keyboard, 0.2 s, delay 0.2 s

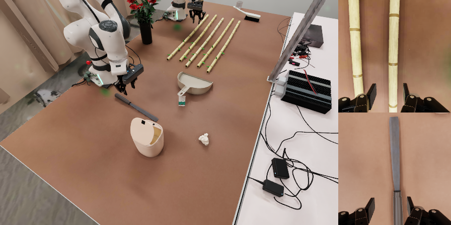R -233 643 649, 2 100 0, -60 1 -80, 59. L 222 688 1517, 0 100 1, -89 0 46, 48. Camera 770, -2 79 61, 100 3 0

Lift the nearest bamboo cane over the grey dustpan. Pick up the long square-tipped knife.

R> a1 f2 w1 x1 L> f3
